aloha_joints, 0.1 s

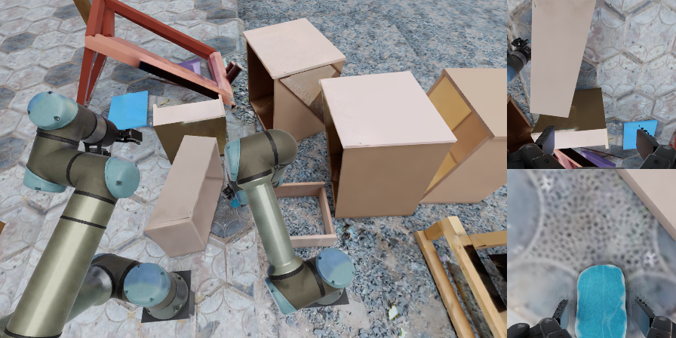R joints 107 -32 107 -165 -90 71, 493 14 16, 0 1 -100, 80 60 0, 72. L joints 71 -126 113 -105 -82 -15, 378 335 680, 48 0 -88, 2 100 1, 88. Camera -185 -31 1308, 56 -3 -83, -8 -100 -1
[1.246, -2.204, 1.972, -1.828, -1.426, -0.256, 1.00, 1.870, -0.566, 1.869, -2.876, -1.574, 1.240, 0.83]

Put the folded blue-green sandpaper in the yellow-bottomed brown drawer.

[1.246, -2.204, 1.972, -1.828, -1.426, -0.256, 1.00, 1.870, -0.566, 1.869, -2.876, -1.574, 1.249, 0.50]
